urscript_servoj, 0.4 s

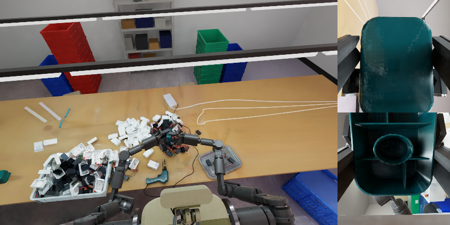R joints -65 103 105 -76 70 84 10, 559 10 300, 30 95 -2, -3 -1 -100, 67. L joints -113 -99 106 -91 -67 53 -35, 588 14 298, 41 -91 2, 3 3 100, 64. Camera -98 48 1245, 69 -4 -73, -9 -100 -3
servoj([-1.1270, 1.7975, 1.8336, -1.3252, 1.2186, 1.4659, 0.1688]) # right
rq_move(35) # right
servoj([-1.9716, -1.7347, 1.8543, -1.5946, -1.1767, 0.9194, -0.6061]) # left
rq_move(45) # left

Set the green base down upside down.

servoj([-1.1330, 1.7997, 1.8325, -1.3340, 1.2153, 1.4627, 0.1714]) # right
rq_move(0) # right
rq_move(180) # left
